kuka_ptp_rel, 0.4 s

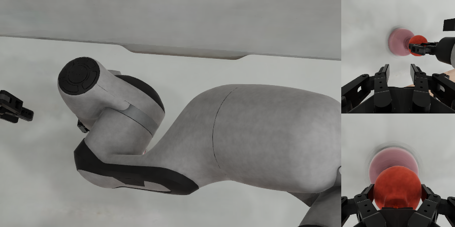R joints -2 22 50 -125 -27 136 20, 379 149 129, 1 -3 -100, 1 -100 3, 75. L joints 29 -20 -1 -144 -28 107 -4, 362 327 276, 0 -50 -87, -1 -87 50, 38. Camera 146 -3 951, 34 3 -94, 8 -100 0

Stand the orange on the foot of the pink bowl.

R: PTP_REL {A1 0.68, A2 0.73, A3 -0.75, A4 0.12, A5 -0.65, A6 0.30, A7 0.74}
R: GRIP(34.5)
L: GRIP(38.6)
